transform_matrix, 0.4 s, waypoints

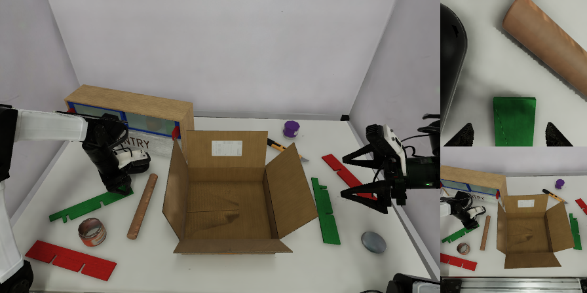R 188 -276 274, 29 86 -42, -94 33 1, 95. L 346 280 32, 10 -14 -98, -83 -56 -1, 68. Camera -183 -18 678, 74 0 -67, 2 -100 2
right matrix: -0.144 -0.945 0.294 0.188 -0.399 0.327 0.856 -0.276 -0.905 0.006 -0.424 0.274; gripper: 0.095
left matrix: 0.546 -0.832 0.104 0.346 -0.820 -0.555 -0.138 0.280 0.173 -0.010 -0.985 0.032; gripper: 0.068

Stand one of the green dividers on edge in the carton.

right matrix: -0.145 -0.945 0.293 0.188 -0.398 0.327 0.857 -0.276 -0.906 0.007 -0.424 0.274
left matrix: 0.538 -0.838 0.093 0.344 -0.824 -0.546 -0.148 0.278 0.174 0.003 -0.985 0.020
